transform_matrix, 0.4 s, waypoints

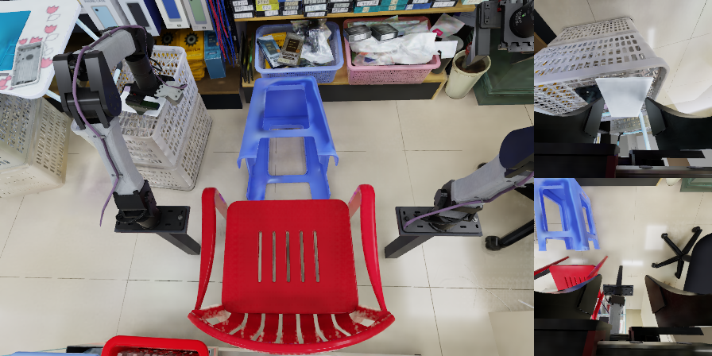R 273 -438 758, 48 1 -88, 0 -100 -1, 87. L 376 464 507, -9 6 -99, -97 24 10, 81. Camera -255 0 1281, 42 8 -90, 3 -100 -7
right matrix: 0.876 0.004 0.481 0.273 -0.002 -1.000 0.012 -0.438 0.481 -0.011 -0.876 0.758; gripper: 0.087
left matrix: -0.242 -0.966 -0.089 0.376 -0.970 0.237 0.061 0.464 -0.038 0.101 -0.994 0.507; gripper: 0.081

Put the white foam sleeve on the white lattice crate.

right matrix: 0.876 0.004 0.482 0.273 -0.002 -1.000 0.012 -0.438 0.482 -0.011 -0.876 0.758
left matrix: -0.124 -0.992 -0.010 0.368 -0.992 0.124 0.001 0.520 0.001 0.010 -1.000 0.471; gripper: 0.041
